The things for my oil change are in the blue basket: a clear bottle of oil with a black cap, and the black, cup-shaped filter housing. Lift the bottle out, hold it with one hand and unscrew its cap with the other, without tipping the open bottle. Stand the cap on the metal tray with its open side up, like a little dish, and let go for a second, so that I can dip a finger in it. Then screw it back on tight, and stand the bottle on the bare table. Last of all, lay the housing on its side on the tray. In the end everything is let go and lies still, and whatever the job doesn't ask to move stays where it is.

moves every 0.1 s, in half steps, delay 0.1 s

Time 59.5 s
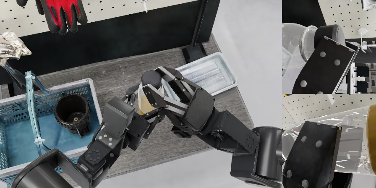C564 R500635322424453545449501414038e614639272 L503662326552525582584502446054e424652213

R503502503499518502490 L505496498501482498490
R503502503500512500490 L505496498501490498490
R501502503 L506498496e514508493
L506496496
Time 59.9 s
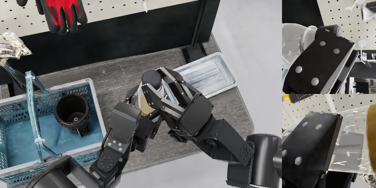C564 R500635322429453552440501420038e613641270 L502662327543524587590501456054e428655211

R503502503 L506496496
R503502503 L506496496
R503502503 L508496497
R502502505 L507496499
R502502505 L505496498
R501502503 L506496496
L506496496
R501502503 L505496498
R503502503 L505496498
R503502503 L505496498
R501500503498500499519 L505496498
R501500503498500499519 L505496498
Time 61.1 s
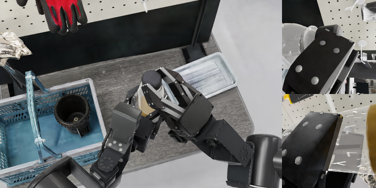C564 R500635322429453553440501420039e613641270 L503662326543524587590501456054e429656211

R501502503500500500516 L505496498
R500500500502500501505
hold
R499496497
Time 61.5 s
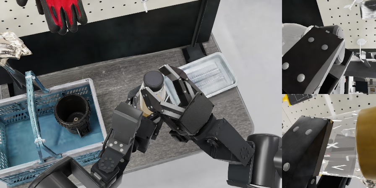C564 R500636323429454553440501420055e613641270 L503661326544524587589501455054e428655211

R499496497
R499496497499486502500 L500500500499512502490
R499498497499474502500 L503500499500524500490
R501500503503464499500 L495500502502532501490
R501498503503458499500 L492502503501538503490
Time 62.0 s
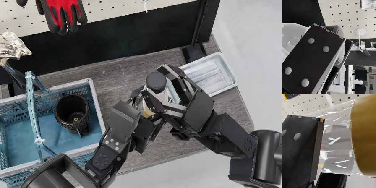C564 R500635322423453543452499412056e613639272 L506661325555523580582500443054e426653212

R503496503503456499500 L491502505501540503490
R500496500503452499500 L492500503501542503490
R499496502502450501500 L493502501501544503490
R498494504502450501500 L491500505501544503490
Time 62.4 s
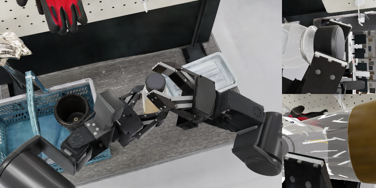C564 R500636322413453513485499401056e612635278 L506661323578523558559501419054e419648218

R495496502503454499500 L491502505499540502490
R497494503502458501500 L493498506501538503490
R497494501502464501500 L496498505502534501490
R495494502502468501500 L494498508500526500490
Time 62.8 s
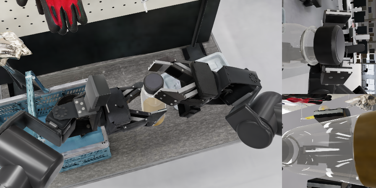C564 R500636322413453483519499402056e608633284 L506661322592524530531501405054e418644227

R496494505502484501500 L494500508499512502490
R494494504 L497498507
L498498504
hold
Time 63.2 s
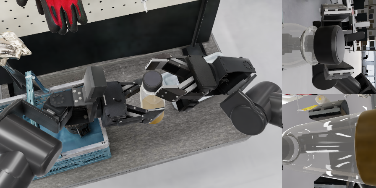C564 R500635323415453475529499404056e604632286 L506661323594524522523501403054e419643232

L497498503
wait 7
R499498497500500500460 L496502500499500502490
R498496495500500500460 L494502500498500506490
R500498496500498500460 L496500498
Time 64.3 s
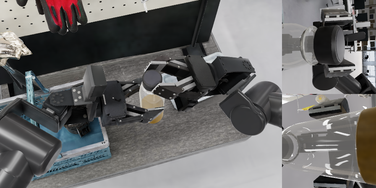C564 R499635322415453475529500404041e604632286 L505662323594525523523501403054e419643232

R503500499500498500463
R501500498500500500463
R501500498500500500463
R501500498500514500490
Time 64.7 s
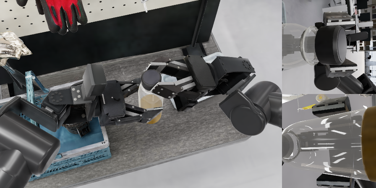C564 R499635322415453474529500404039e605632286 L505661323594527522523501403054e419642232

R500500500500530500490
R503504497498542499490 L503500497
R505506498496550500490 L503500497
R507506499496550500490
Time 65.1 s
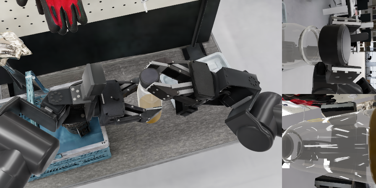C564 R498633322412453495504502400039e609633283 L504662323594527523524501403054e418642232

R506508500496550500490
R506504500497544501490
R506502500497538501490
R506504500498520499490
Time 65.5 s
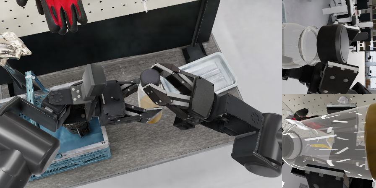C564 R499634322416453527469501405039e613635278 L505661323594527523523501403054e418642232

R504504502
R503504503
R503502503
hold
R503502503
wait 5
R501500503500500500519
R499500502500500500519
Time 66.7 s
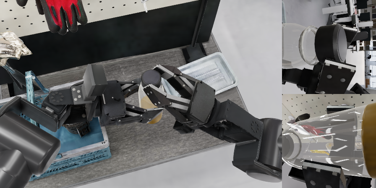C564 R499634322417453531465500406039e614636276 L505661323594527522523501403054e419642232

R500500500500500500515
hold
hold
hold
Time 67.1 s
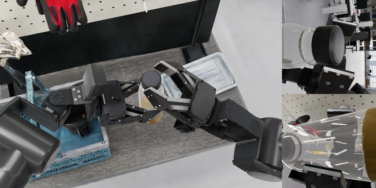C564 R500634323417453532464500407055e614636276 L505661323594527522523501403054e419642232

hold
R497500497500488500500
R497500497500476500500
R497500501502458501500
R499498502502464501500
R498496504504456500500
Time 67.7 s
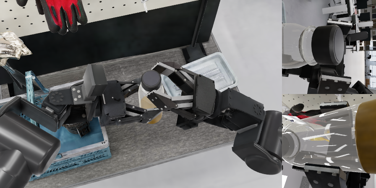C564 R500635322413453514485499401055e612634279 L505661323594527522523501403054e419642232

R497500497502442501500
R497496503502442501500
R494494504503462499500
R493492506502480501500
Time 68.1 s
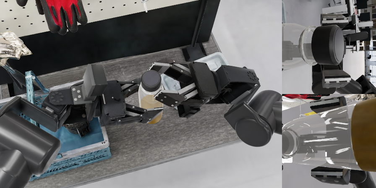C564 R500636321414453480523499403055e607632285 L505661323594527522523501403054e419642232

R497494503502490501500
R496496500
hold
hold
